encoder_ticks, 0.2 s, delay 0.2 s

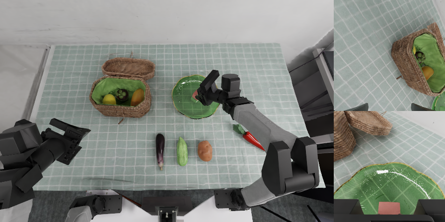R joints 7 110 69 -2 -32 -26, 463 -168 59, 55 60 -58, 74 -67 0, 25. L joints 6 60 66 -62 0 -51, 243 290 210, 57 6 -82, 70 -55 45, 74. Camera 149 0 755, 33 -1 -94, -4 -100 0
2125,3303,2836,2025,1683,1748,25,2119,2726,2801,1348,2052,1462,74

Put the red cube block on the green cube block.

2124,3298,2840,2016,1682,1740,64,2119,2726,2801,1348,2052,1462,74
